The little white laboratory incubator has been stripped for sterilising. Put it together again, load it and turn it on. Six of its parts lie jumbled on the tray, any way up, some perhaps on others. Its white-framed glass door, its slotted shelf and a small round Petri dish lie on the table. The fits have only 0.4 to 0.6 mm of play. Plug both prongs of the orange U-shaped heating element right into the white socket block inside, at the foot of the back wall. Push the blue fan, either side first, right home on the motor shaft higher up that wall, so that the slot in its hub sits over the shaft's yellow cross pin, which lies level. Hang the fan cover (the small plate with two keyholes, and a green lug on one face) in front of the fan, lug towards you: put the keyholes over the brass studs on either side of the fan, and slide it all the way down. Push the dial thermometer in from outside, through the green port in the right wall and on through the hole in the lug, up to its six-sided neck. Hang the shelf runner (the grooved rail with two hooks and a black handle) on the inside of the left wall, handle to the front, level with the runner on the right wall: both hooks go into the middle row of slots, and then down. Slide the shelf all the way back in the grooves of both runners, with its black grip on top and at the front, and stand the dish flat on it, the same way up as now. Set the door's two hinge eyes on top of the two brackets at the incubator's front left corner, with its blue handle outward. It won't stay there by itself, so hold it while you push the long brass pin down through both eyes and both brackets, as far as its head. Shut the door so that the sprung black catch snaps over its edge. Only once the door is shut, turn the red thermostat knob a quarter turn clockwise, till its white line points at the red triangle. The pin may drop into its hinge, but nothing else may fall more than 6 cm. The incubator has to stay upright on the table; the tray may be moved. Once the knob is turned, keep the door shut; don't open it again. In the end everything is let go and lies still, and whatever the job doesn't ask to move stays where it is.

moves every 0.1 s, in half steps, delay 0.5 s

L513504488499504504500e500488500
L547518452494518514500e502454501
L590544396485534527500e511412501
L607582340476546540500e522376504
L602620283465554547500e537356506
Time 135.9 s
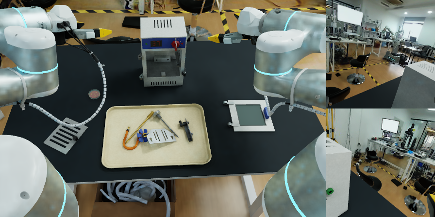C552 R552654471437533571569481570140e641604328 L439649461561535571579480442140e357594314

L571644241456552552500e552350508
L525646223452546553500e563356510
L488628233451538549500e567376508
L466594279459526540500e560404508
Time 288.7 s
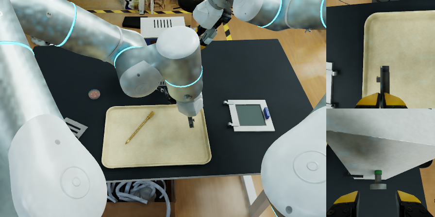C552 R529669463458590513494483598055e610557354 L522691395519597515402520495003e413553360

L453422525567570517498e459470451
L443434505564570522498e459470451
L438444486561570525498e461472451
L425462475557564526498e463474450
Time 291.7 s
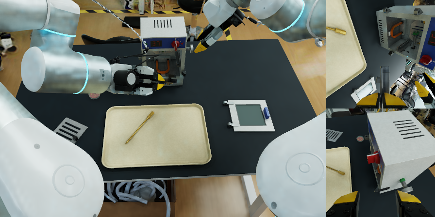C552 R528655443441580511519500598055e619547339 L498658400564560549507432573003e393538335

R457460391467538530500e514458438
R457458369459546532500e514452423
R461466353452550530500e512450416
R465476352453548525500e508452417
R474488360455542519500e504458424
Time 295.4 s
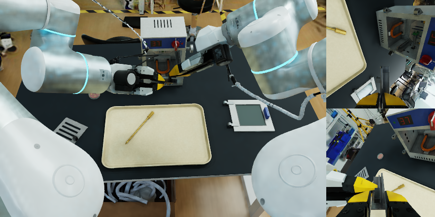C552 R506650400424563517562561550020e622538325 L498658400564560549507432573003e393538335

R498506499500500500492
R498506499500500500492
R497506497498500501492
R497504497
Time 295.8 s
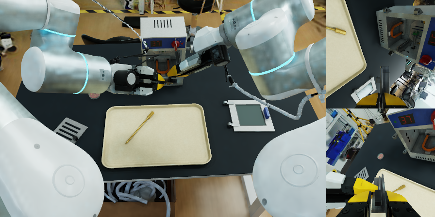C552 R504651400424563517562561550015e622540327 L498658400564560549507432573003e393538335

R499504498
R499504498
R499504498
R499502498
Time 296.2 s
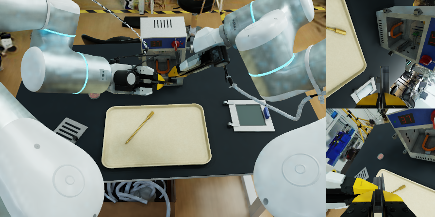C552 R504651400424563517562561550009e623541327 L498658400564560549507432573003e393538335

R499502498
R499502498
R499502498
R499502498
R499502498
R499502498
R499502498
R499502498
R499502498 L502500499500502500520
R499502498 L502500499500502500520
L497504503501500502514
L494506502
L494504502
L496502499
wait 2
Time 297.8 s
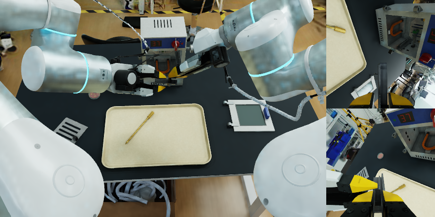C552 R504651400424563517562561550009e623541328 L498657399564559548508432573021e393538335

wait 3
L474480482e494480471
L434438448e492442417
L421424441e492430396
L446452471e495456429
L480482495
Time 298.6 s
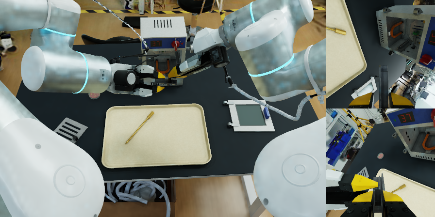C552 R504651400424563517562561550009e623541328 L498658400564560548508432573022e393537334

L498496499
hold
hold
hold
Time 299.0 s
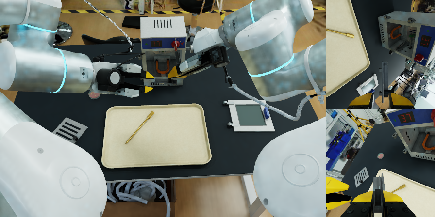C552 R504651400424563517562561550009e623541328 L488649391564560548509433573022e393530324

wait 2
R500502500e501500502
R500502500499500502492e504506501
R501504502498500507492e508512500
R503508503497502511492e515520500
R503510503496502514492e518526499
R501510502492502517492e523532500
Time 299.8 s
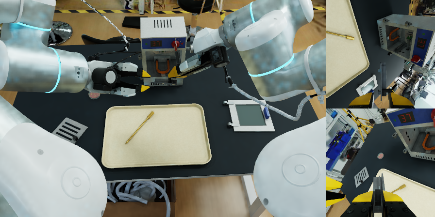C552 R504651400424563517562561549009e623541328 L487647391564560548508432573022e392528321

R502510506493504521492e527538499
R502512508494506524492e529542498
R497512505492506529492e529548498
R496510507492508531492e531552498
